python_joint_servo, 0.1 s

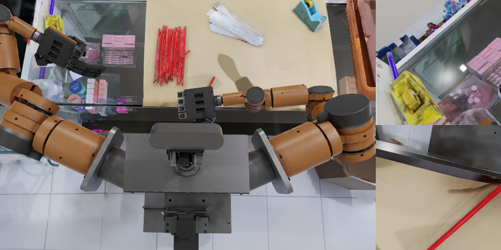R joints 129 -77 13 87 -50 1 -107, 179 -12 17, 7 -4 -100, -49 -87 0, 5, tips -97 -84 138, -81 -92 136, -51 -98 129, -37 -90 42, -19 -109 35. L joints -91 -31 -116 64 -122 -125 -36, 439 511 90, 57 1 -82, 2 -100 0, 151, tips -94 46 167, -183 207 115, -160 232 111, -37 90 43, -19 109 34. Camera -146 -6 1270, 22 1 -98, 1 -100 0
right.servo_j([2.259, -1.349, 0.227, 1.526, -0.878, 0.012, -1.873])
right.gripper.move(0.005)
right.move_thumb(-0.097, -0.084, 0.138)
right.move_index(-0.081, -0.092, 0.136)
right.move_middle(-0.051, -0.098, 0.129)
right.move_ring(-0.037, -0.090, 0.042)
right.move_little(-0.019, -0.109, 0.035)
left.servo_j([-1.582, -0.538, -2.022, 1.119, -2.127, -2.185, -0.634])
left.gripper.move(0.151)
left.move_thumb(-0.094, 0.046, 0.167)
left.move_index(-0.183, 0.207, 0.115)
left.move_middle(-0.160, 0.232, 0.111)
left.move_ring(-0.037, 0.090, 0.043)
left.move_little(-0.019, 0.109, 0.034)

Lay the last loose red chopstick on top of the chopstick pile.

right.servo_j([2.280, -1.346, 0.224, 1.523, -0.868, 0.014, -1.862])
right.gripper.move(0.004)
left.move_middle(-0.159, 0.231, 0.111)
